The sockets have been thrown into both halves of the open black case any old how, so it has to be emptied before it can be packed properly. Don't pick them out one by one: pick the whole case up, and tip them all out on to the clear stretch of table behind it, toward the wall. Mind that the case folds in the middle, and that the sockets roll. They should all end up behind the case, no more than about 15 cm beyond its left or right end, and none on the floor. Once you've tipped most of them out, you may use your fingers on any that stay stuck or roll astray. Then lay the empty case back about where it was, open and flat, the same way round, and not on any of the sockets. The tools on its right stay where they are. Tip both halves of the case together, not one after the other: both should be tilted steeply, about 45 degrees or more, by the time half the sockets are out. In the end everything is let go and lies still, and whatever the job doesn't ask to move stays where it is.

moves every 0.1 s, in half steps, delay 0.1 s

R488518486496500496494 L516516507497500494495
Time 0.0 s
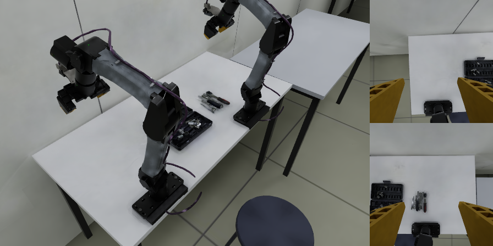C542 R533640554464589529565501576093 L417639426464587534568499573093

R478538473491500492494 L531532516493500490495
R462570450484502485486 L558560529488500483487
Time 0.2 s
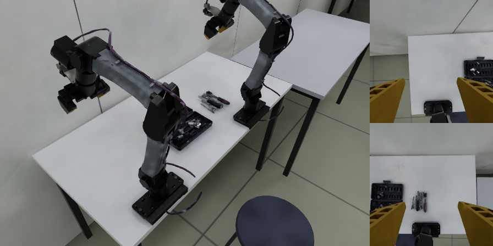C542 R532641553465589528564501577089 L418640427466588534569498572090

R451586439480504481489 L574576533484498479490
R448594436480508481484 L581580531484494479485
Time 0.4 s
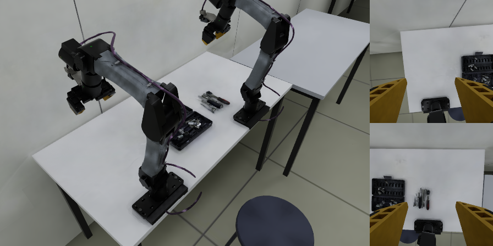C542 R529648547469593521562503578080 L424646431474591532572497569082

R445596441481512479489 L577574530484490482490
R444600443480514478484 L574572530486488483486
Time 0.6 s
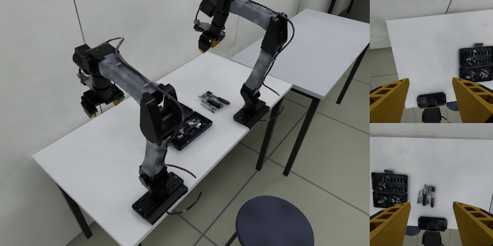C542 R525655541475596515561504579070 L432654434482595526573495568072

R442600442480514478489 L573574531486486483490
R442600439480514478483 L573578534484486482485
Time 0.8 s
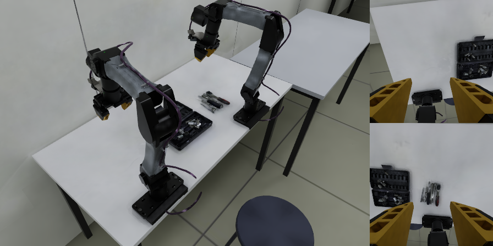C542 R520664535482598509561505579060 L439660437488597522574494567063

R444600437480512478489 L573582537483486480490
R442600433480512478484 L573588540481486479486
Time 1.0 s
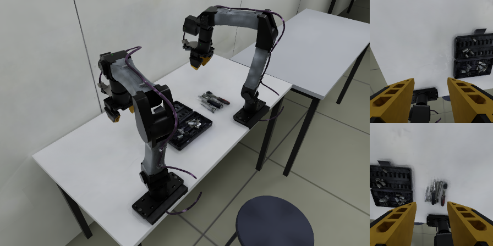C542 R516672530489599503562505578049 L446667440493598518574493567054

R442602430477510478489 L576590540481488476490
R442602425474510478491 L577590541481488476485
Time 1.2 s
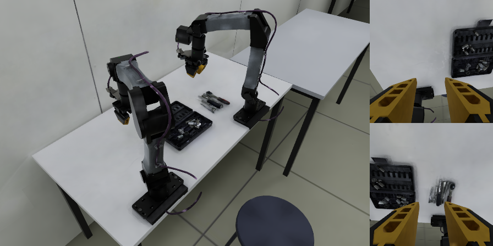C542 R511680525496600499563504577038 L452674443498599511573494568045

R444604420471510478500 L581588543481488473490
R449594423473508479500 L588588544483490472494
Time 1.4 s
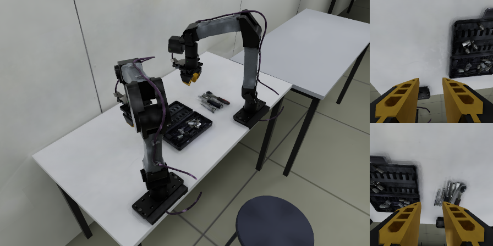C542 R506689520501600494564504577033 L458681447502600506573495568035

R452580429476508482500 L591590544483490469500
R458554443480508489500 L585580538484490471500
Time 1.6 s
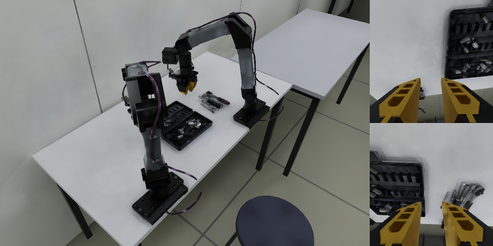C542 R503698514509599488565504576033 L464689451508600501572494569033

R461534454484508493500 L577572533485490472500
R475514468487506496500 L564554523487490476500
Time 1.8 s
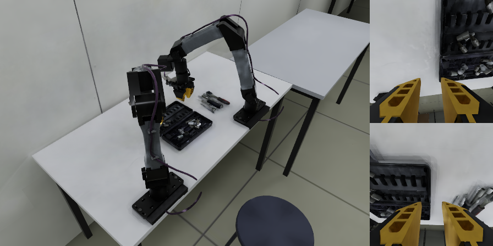C542 R500703510512598484566505575033 L470695455514599497572492569032

R487504479490504496500 L554542513488492480500
R496498485493504496500 L537524505490492485500
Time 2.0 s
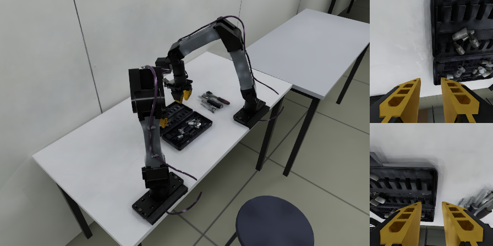C542 R498704509511598482567506574033 L473699457517598495571491570032

R500496486494502497500 L524512498493494487500
R501498487496502496500 L515504493493494490500
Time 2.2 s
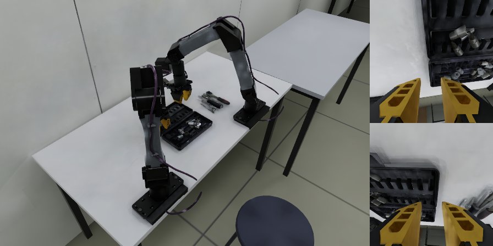C542 R497705509511598481567507574033 L476702458521598494570489571032

R501498487494502494500 L513502490493496493500
R503498489494502494500 L511502489493496493500
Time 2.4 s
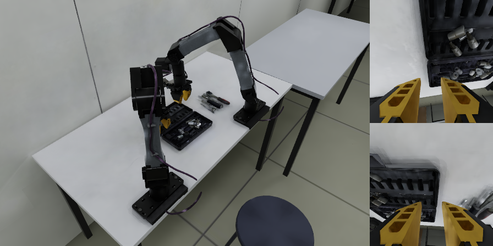C542 R497705509511598481567507574033 L477702459521598495570489571032

R504498487494500494500 L511502486493496493500
R504498487494500494500 L511502486491496494500
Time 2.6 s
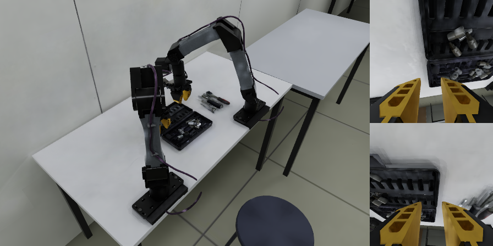C542 R497705509510598481567507574033 L477702459521598495569488571032

R504498487494500494500 L511502486490496493500
R503498489494500494500 L511502486490496493500
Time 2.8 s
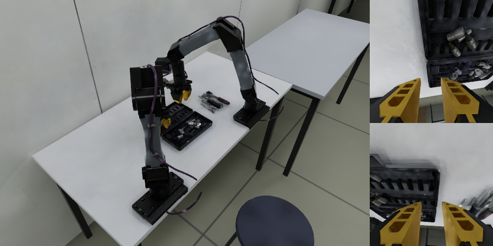C542 R497705509510598481567507574033 L477702459521598495569488571032

R504498487494500494500 L511502486490498493500
R505498489496500496500 L510502484490496493500
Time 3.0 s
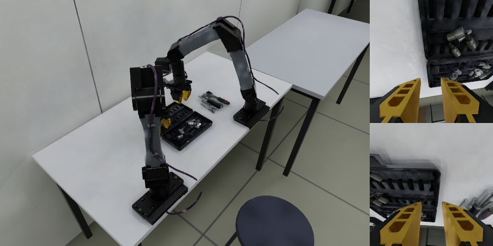C542 R497704508510598481567507573033 L477702459521598495569488571032

R507498490497500494500 L511502486490496493500
R507498490497500494500 L511502486490496493500
